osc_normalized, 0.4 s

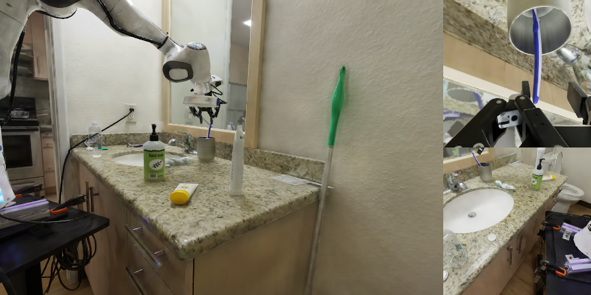R 650 -365 184, 57 16 -81, -24 97 2, 46. Camera -282 -843 221, 91 39 -15, 40 -92 4

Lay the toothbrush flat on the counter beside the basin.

[-0.002, -0.002, 0.000, 0.000, 0.006, -0.004, -0.04]
